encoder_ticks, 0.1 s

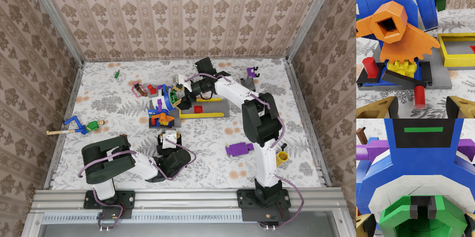R joints 26 123 97 -29 -52 -48, 402 37 138, -3 86 -51, 100 3 -1, 74. L joints -69 101 29 36 -67 -34, 254 63 72, 97 3 -25, 3 -100 -1, 42. Camera -158 1 948, 49 3 -87, 0 -100 -3
2345,3444,3151,1715,1453,1501,74,1268,3200,2380,2456,1284,1666,42

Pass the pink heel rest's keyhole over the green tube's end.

2341,3443,3149,1719,1451,1501,75,1268,3200,2380,2456,1284,1666,42
